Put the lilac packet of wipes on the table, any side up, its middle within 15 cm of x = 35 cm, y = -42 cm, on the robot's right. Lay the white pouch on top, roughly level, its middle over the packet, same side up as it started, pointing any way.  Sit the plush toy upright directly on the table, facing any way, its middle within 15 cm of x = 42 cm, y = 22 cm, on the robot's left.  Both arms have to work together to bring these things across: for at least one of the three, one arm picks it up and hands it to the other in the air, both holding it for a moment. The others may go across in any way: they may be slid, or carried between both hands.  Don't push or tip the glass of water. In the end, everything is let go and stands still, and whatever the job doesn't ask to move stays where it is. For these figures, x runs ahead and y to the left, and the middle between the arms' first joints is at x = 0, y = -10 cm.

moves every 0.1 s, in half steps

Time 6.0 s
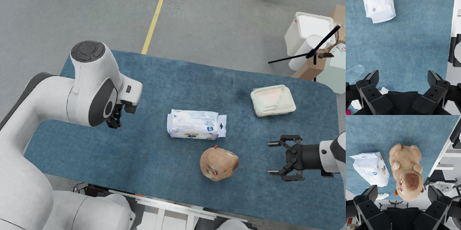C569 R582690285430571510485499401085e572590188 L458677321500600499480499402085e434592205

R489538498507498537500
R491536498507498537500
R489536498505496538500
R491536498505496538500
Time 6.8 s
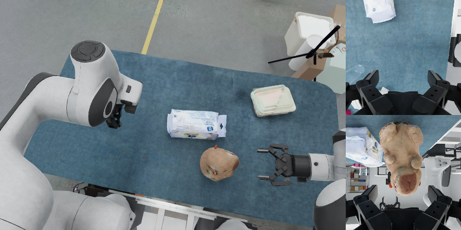C569 R577704283406532510489499401085e579588236 L458677321500600499480499402085e434592205

R500508500502500510500
R500506498504500511500
R500516498503498514500
R496520501500498512500
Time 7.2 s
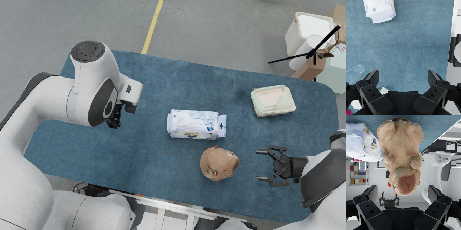C569 R576706283403523510489500401085e579592248 L458677321500600499480499402085e434592205

R496512503502498512500
R500508500502500512500
R504506499501500506500
R502504502
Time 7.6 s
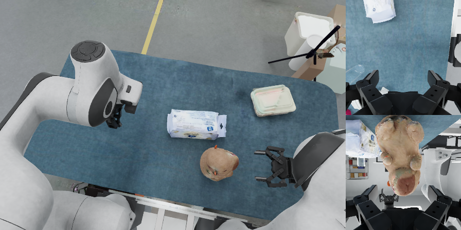C569 R576707283402517510490500401085e580596256 L458677321500600499480499402085e434592205

hold
hold
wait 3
R474502501
R449504501500504500500
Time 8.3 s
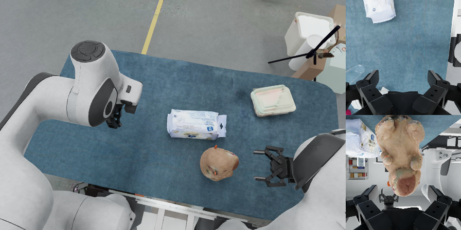C569 R575707283402517510490500401085e580596255 L458677321500600499480499402085e434592205

R431508503
R437508502
R468506502
R472506505
